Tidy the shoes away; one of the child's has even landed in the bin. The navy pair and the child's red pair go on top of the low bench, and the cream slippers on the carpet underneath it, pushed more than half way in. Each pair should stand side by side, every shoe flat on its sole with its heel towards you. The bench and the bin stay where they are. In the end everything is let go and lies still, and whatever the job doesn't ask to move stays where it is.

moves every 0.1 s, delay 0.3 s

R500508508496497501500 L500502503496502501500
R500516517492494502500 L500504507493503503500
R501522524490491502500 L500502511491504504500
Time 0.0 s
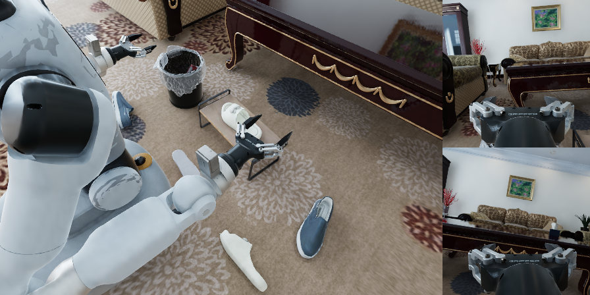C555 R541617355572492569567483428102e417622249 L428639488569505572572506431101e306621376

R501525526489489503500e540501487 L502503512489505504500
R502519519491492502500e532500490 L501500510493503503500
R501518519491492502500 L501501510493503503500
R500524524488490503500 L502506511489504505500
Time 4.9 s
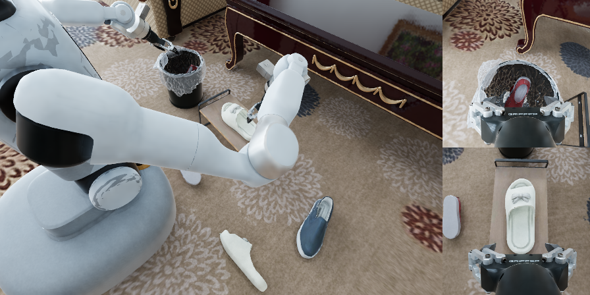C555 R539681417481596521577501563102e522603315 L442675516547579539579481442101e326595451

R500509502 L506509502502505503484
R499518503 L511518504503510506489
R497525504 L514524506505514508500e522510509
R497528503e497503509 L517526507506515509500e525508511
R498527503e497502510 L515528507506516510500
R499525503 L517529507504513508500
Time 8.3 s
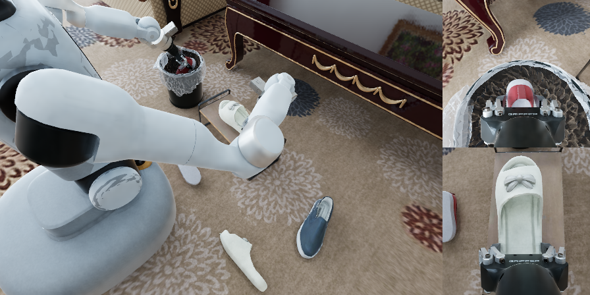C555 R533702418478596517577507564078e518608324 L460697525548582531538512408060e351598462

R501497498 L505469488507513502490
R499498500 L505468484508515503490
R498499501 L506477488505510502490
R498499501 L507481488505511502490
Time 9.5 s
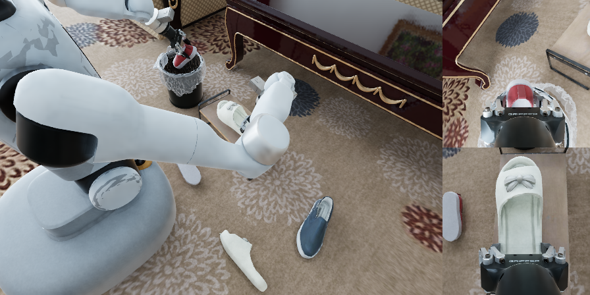C555 R531700417476596515576509564078e520605322 L465671510553581525484538409060e343583464

L505494493504506502490
L504495493503506502490
Re503494503 L505494494503506502490
Re503494503 L506494492503506501490
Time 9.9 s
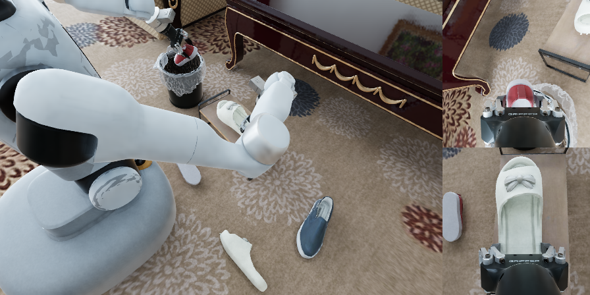C555 R531700417476596515576509564078e520604322 L467669507552582524471543414060e343581465

R502500498 L505495494502504500490
L503496496502502501490
L503496497502502501490
R498501499 L504497497
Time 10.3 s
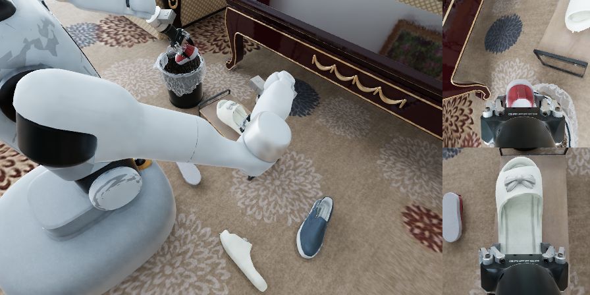C555 R531700417476596515576509565078e521603323 L468667504551583523464545419060e344580465

L503498498
L502498499
L502498499
L502498499
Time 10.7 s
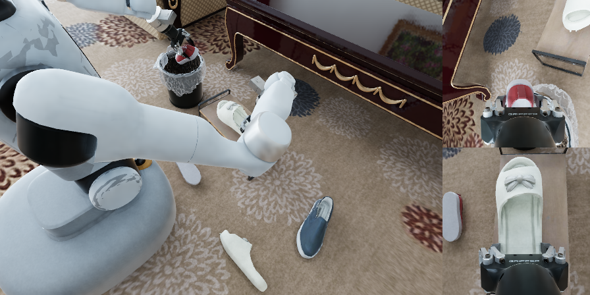C555 R531700417476596515576509564078e521603323 L468667503551583523462546420060e344580466

L502498500
L501498500
hold
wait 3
R492499490496500503490 L502498497502503501490
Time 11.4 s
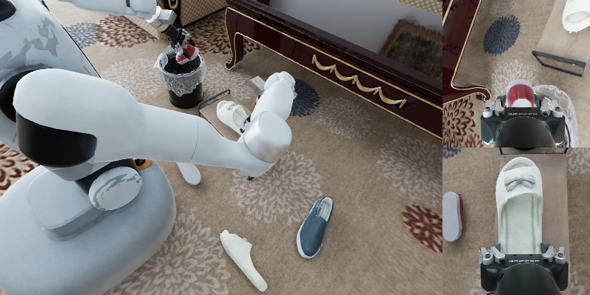C555 R531700417476596515576509564078e521603322 L469666503551583523461546420060e345579466

R484498480494499507490 L504497493504507503490
R479499474494499508490 L506497487505509504490
R478501471495500508490 L507498485505510504490
R477502473496500508490 L505498487504509504490
R477505474498502507490 L505498488505509504490
R476506473499503506490e503499472 L507498487505509504490
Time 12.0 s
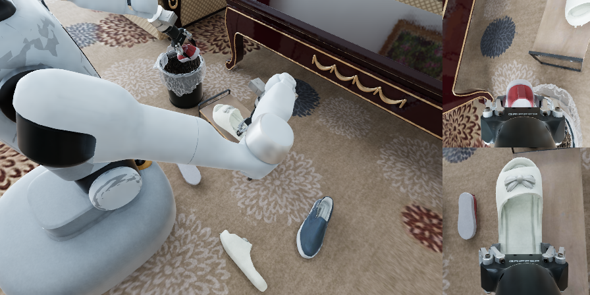C555 R526699409468594508575520564078e522602320 L470665501550583524452549427060e346579466

R478507475500503505490e503497475 L506499486504508503490
R479510476501504504490 L506498486505509504490
R477513475503506504490 L506499485506510505490
R479512477502504503490 L508499486504508503490
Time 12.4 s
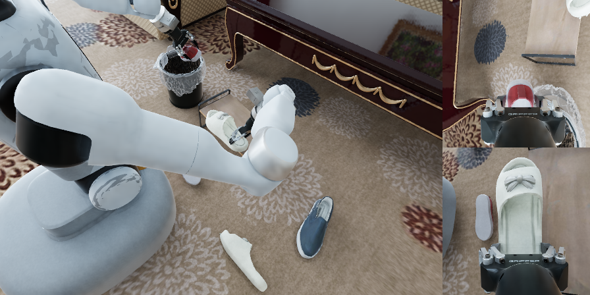C555 R517701398459591508575528560078e523603310 L472664496548584524441551438060e348578467

R481515480502505501490 L506500486504508504490
R480518483504508501490 L506501486506510505490
R483518480503506501490 L507500486505509503490
R484521483502507500490 L506502485505509504490
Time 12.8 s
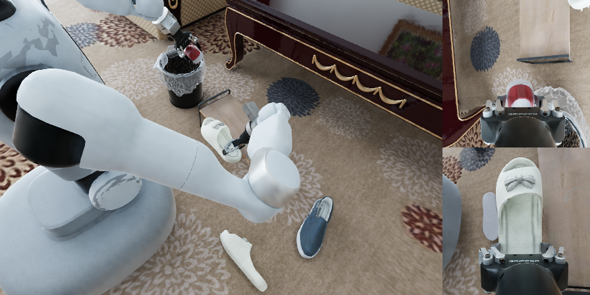C555 R511705390457589514578529555078e521604297 L475663491546585524431552449060e351577468

R485524488503509498490 L507503484506510505490
R486521486501506499490 L508501485504508503490
R488523489501507499490 L506503486504508504490
R493528495503512497490 L507505485506511505490
